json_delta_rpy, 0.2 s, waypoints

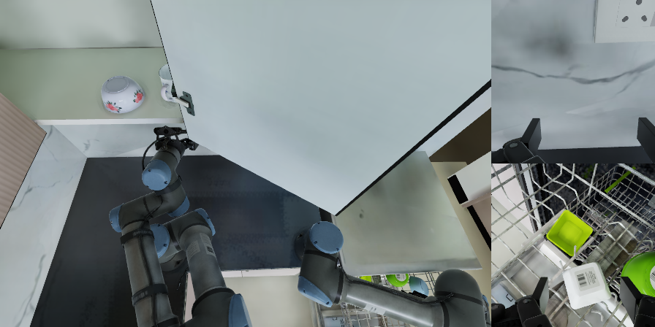R -196 -737 -223, 51 40 -76, 69 -72 9, 67. L 374 221 317, 86 -2 -52, -3 -100 0, 88. Camera -196 -12 1069, 50 -1 -86, -3 -100 0

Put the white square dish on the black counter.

{"right": {"position": {"x": 11.9, "y": -2.3, "z": -2.0}, "rotation": {"roll": 1.7, "pitch": -0.4, "yaw": -1.6}}}
